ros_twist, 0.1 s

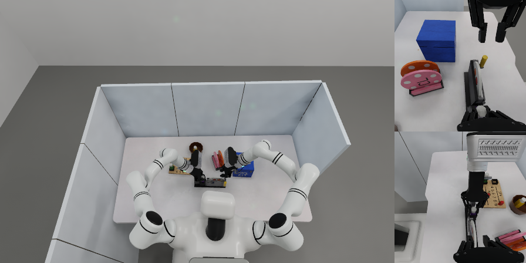R 359 -62 195, 0 50 -87, 100 -1 0, 25. L 375 44 97, -1 -54 -84, -100 2 1, 20. Camera -181 45 1381, 57 3 -82, 2 -100 -2

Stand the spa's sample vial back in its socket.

right_twist: {linear: {x: 0.000, y: 0.000, z: 0.000}, angular: {x: 0.00, y: 0.00, z: 0.00}}
right_gripper: {position: 0.026}
left_twist: {linear: {x: 0.013, y: 0.002, z: 0.109}, angular: {x: 0.02, y: 0.03, z: 0.02}}
left_gripper: {position: 0.000}
